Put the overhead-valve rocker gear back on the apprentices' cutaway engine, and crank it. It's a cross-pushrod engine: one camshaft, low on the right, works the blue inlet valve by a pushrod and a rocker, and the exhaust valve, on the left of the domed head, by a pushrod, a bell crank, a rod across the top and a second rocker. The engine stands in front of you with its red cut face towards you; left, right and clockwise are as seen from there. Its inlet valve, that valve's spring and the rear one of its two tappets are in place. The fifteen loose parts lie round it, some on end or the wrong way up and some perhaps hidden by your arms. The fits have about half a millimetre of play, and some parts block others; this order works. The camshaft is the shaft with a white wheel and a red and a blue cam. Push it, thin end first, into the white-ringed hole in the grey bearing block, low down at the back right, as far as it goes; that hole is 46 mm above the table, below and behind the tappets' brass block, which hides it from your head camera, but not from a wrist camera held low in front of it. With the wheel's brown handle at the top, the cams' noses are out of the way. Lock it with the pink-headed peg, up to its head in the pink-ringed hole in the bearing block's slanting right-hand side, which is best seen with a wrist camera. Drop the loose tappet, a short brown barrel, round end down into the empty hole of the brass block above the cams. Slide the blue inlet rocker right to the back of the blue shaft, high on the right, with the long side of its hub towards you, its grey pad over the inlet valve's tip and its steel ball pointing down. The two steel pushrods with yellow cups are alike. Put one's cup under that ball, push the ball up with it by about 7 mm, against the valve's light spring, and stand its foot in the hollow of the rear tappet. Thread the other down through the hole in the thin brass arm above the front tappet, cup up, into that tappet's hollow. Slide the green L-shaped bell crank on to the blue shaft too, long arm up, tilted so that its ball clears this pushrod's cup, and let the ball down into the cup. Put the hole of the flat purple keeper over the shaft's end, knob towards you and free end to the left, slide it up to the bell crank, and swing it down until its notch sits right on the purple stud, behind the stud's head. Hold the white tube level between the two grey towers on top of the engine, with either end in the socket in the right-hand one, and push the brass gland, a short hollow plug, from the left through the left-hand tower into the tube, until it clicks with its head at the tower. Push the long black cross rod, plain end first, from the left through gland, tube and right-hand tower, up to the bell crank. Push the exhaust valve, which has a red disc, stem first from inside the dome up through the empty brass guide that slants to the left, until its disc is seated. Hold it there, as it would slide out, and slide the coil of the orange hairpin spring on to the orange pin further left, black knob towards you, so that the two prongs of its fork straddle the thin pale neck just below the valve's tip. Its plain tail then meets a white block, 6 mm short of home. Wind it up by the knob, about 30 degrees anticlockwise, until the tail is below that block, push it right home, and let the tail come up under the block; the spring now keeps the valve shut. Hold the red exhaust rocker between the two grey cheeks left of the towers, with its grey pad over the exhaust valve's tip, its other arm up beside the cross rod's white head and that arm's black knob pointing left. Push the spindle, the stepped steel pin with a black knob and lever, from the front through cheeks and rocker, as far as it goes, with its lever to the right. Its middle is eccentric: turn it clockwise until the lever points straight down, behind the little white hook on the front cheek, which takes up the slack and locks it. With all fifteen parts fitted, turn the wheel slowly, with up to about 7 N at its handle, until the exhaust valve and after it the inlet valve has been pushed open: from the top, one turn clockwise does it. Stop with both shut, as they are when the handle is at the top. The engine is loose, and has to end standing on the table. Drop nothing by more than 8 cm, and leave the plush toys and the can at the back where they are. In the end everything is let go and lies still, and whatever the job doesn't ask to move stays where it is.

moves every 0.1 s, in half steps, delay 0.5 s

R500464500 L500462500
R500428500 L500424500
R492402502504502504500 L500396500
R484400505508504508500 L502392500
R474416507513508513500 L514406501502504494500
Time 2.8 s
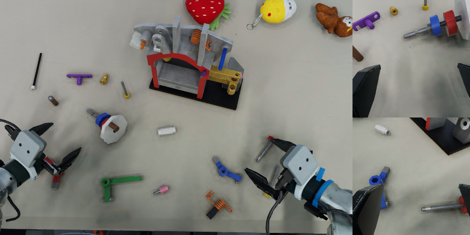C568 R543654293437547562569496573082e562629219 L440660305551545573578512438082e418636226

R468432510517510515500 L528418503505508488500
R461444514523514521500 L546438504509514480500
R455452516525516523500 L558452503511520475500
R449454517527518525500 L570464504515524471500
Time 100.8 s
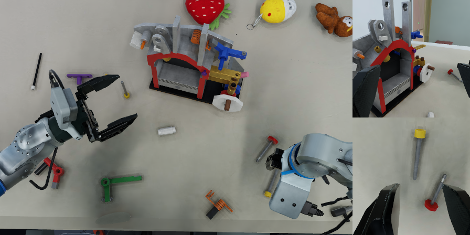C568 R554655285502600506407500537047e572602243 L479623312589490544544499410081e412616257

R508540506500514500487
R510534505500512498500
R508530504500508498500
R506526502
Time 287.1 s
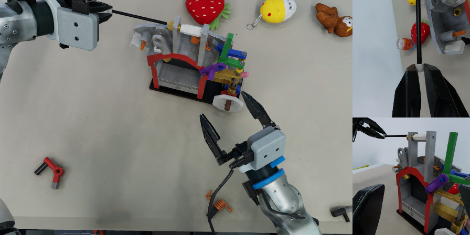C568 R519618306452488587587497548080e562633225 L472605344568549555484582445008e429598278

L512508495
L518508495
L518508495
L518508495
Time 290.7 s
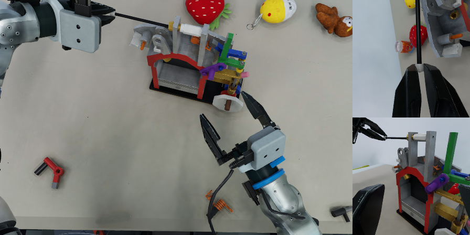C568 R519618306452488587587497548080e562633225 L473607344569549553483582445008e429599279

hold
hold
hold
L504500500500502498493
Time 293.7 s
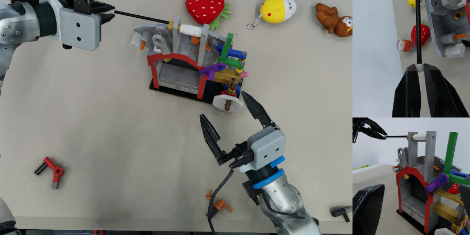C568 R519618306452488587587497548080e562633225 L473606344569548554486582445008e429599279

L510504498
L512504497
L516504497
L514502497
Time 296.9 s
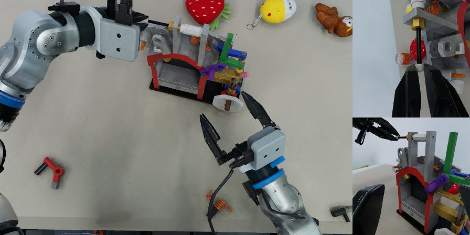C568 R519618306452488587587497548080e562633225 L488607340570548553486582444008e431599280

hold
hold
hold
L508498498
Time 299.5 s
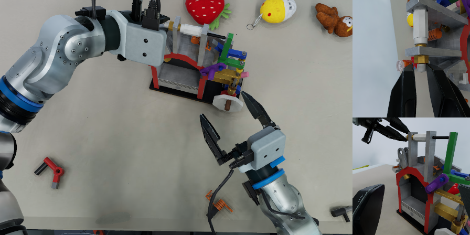C568 R519618306452488587587497548080e562633225 L497606338570548553485582445014e434598281

L484492493
L484492497
L484492497
L480492495
L480492495
L480492495
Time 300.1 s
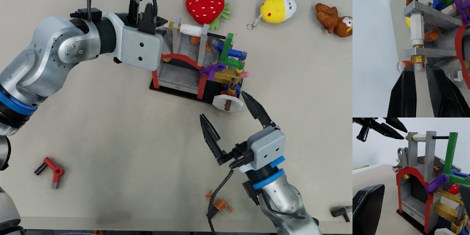C568 R519618306452488587587497548080e562633225 L496605335570548552483582446014e432598281

L484496499
L488498501
L490500502
L490502504498494498500
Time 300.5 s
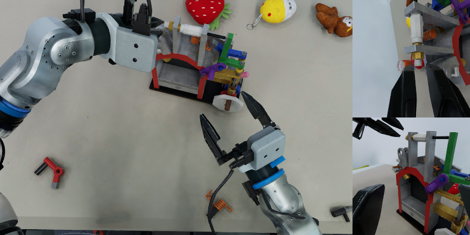C568 R519618306452488587587497548080e562633225 L494603334570548552483583446014e431597280

L490502504498494498500
L490502506
L492500504
L496500502
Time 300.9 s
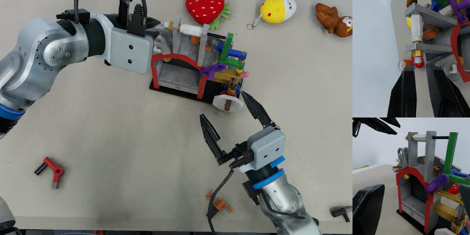C568 R519618306452488587587497548080e562633225 L493602333571548552483583446014e430597279

hold
hold
hold
hold
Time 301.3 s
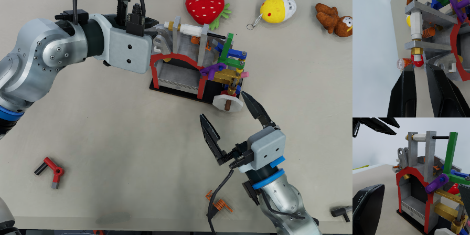C568 R519618306452488587587497548080e562633225 L492603333570548553484582445014e429597279

R500504498499490488493 L496508492491500488515
R500508496497480474493 L489516483483498475515
R504510498494474466490 L487520477476498467518
R506510498492474466493 L493516472478500463511
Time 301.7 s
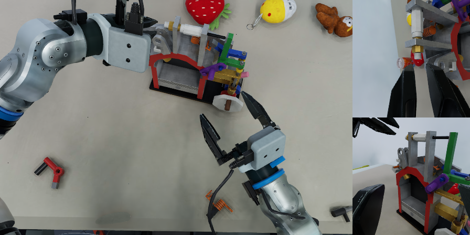C568 R519618306452488587587497548080e562632226 L492603333570548553485582445014e429597279

R508508498494474468491 L495512472478500463515
R508508498494474466494 L495512470478500463510
R510508500494474466492 L495510470478500463515
R510508500494476466494 L493510472478500463510
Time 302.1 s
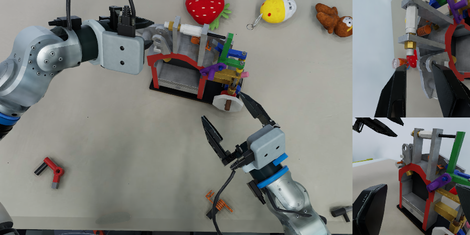C568 R519619306444494583583489555073e564629226 L490606332573546551493579439029e426600277

R510508498494476466491 L493510472480500461515
R510510498494476466494 L491510472480500461510
R512512495494476466494 L491510472480500461515
R512518493492476464500 L491506472480500461510
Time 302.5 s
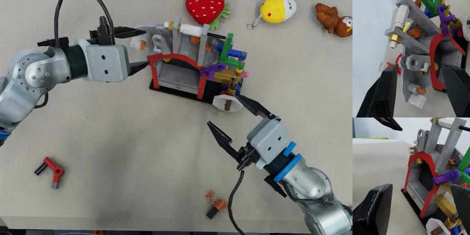C568 R520621305430513570565473571061e569620230 L487611327581535546513567426050e421605272

R511520489492476464500 L491508472478500463514
R511520489494476464500 L491508474478500463509
R513524485494476464500 L489510475480500463505e491532472
R513524483494476464500 L489510475480498461500e493536470
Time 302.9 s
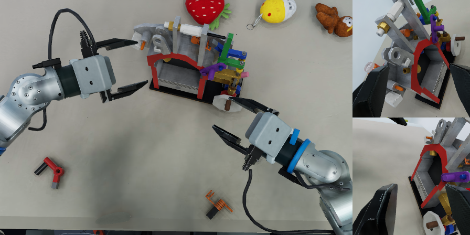C568 R520623303423530556546464581052e572613234 L485615323587523543527551418069e417610267

R513528479494476464500 L489508475480498461500
R511528477494476464500 L489506475480498461500
R513530475494476464500 L489510475480500461500
R513530473494476462500 L489512475478500461500
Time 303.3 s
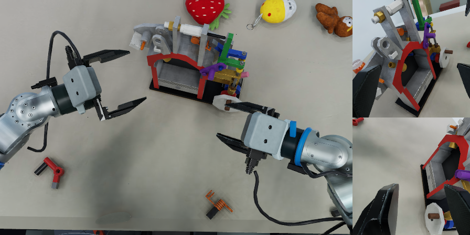C568 R520626300423548541522460589050e572608237 L482619318590511542537531413081e414615262

R512534469494476462500 L493504482487500475500
R510536465494474462500 L498498490495500488500
R512538463494476462500 L502496494
R512538463496476462500 L504500494
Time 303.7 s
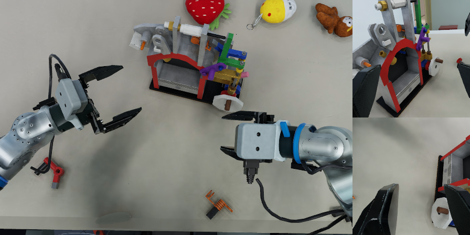C568 R521630296428563529502460592050e572605240 L480622315590498544544512411081e413620257

R510540459496476462500 L504502494
R510540459496476464500 L504502494
R510540459494476464500 L504502494
R508540460494474464500 L502502496
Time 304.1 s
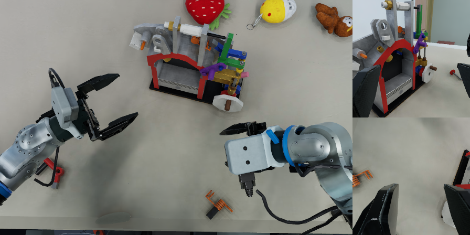C568 R522636290440579515478466591050e572604242 L479623313588489546546500411081e413623254

R508538462496476466500
R510534465497480470500e495496520
R509528474497486474500e495492520
R507518486497492484500
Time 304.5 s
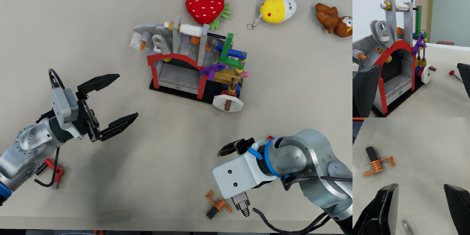C568 R523643282457590504456476587050e572603244 L479623312588489545545500411081e413623254

R505518486495496486500
R505516488497496488500
R503514490499494488500
R506512492499494488500
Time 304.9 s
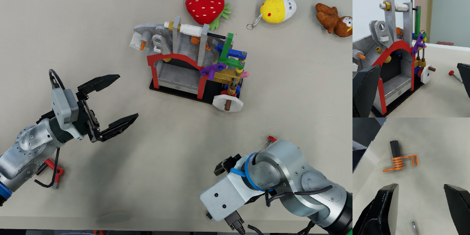C568 R523649275475597497440487579050e571604247 L479623312589488545545499411081e413623254

R504510494499494488500e495490516
R504510494499494488500e495486518
R505512490498496490500
R503512490496500496500
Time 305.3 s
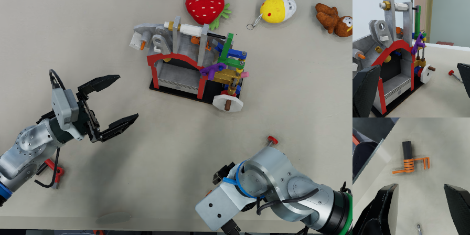C568 R524652272484598493435495575050e570604251 L479623312589489545545499411081e413623254

R502504502
R500502504
R502500506
R502500506
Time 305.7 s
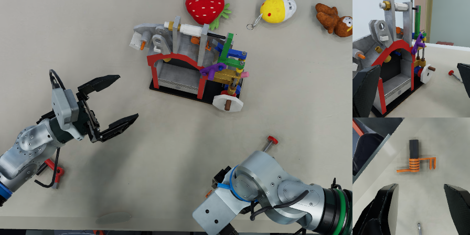C568 R524653270491599491431500572050e569604253 L479623312589489545545499411081e413623254

R502500506
R502500506
R500500504
hold
